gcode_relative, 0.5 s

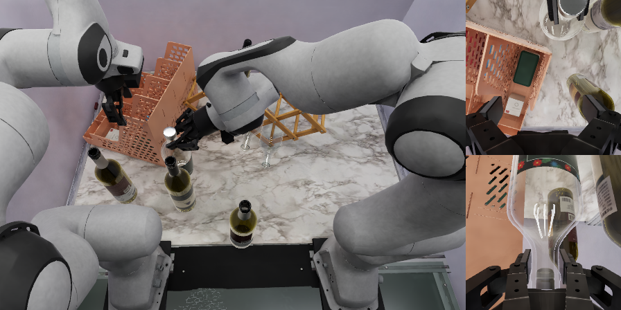R 296 198 223, -11 82 -56, -99 -13 1, 30. L 334 310 315, 1 0 -100, -100 0 -1, 85. Camera -165 40 935, 50 -2 -87, -2 -100 1

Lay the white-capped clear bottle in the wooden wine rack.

T1 G91 G1 X0.1 Y0.0 Z5.4 A0.1 B0.0 C0.0 S0.3
